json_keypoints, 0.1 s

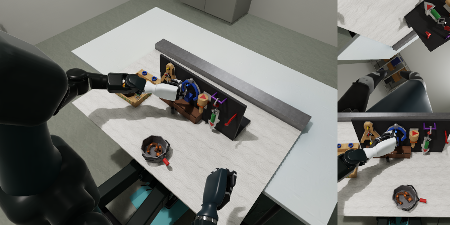R 380 -352 255, 89 -8 -46, 34 78 52, 23, tips -6 70 200, 0 112 197, -12 80 139, -35 88 135, -57 99 133. L 643 54 181, 97 -2 -23, -3 -100 -3, 35, tips -16 79 183, -7 166 173, 5 111 123, 28 117 119, 51 127 115. Camera 28 -422 942, 47 43 -77, 67 -74 0
{"right": {"points": [273.3, -342.1, 309.7, 372.4, -368.8, 243.7, 387.1, -334.7, 266.4], "thumb": [-6.4, 70.3, 199.7], "index": [0.1, 112.0, 196.9], "middle": [-12.1, 80.2, 138.6], "ring": [-34.9, 88.4, 134.7], "little": [-57.3, 99.3, 133.3]}, "left": {"points": [525.8, 56.5, 208.9, 641.8, 26.7, 180.5, 643.3, 81.3, 182.0], "thumb": [-16.2, 78.7, 182.8], "index": [-7.1, 166.3, 173.0], "middle": [4.9, 110.8, 123.1], "ring": [28.0, 117.2, 118.8], "little": [51.2, 127.4, 115.0]}}

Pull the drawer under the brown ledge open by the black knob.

{"right": {"points": [274.5, -342.0, 312.5, 373.5, -369.5, 246.6, 388.8, -334.0, 270.3], "index": [0.1, 111.4, 196.7]}, "left": {"points": [496.8, 59.3, 213.2, 612.6, 26.1, 183.9, 614.0, 88.2, 185.0], "thumb": [-16.1, 79.6, 183.1], "index": [-7.1, 166.2, 173.0]}}
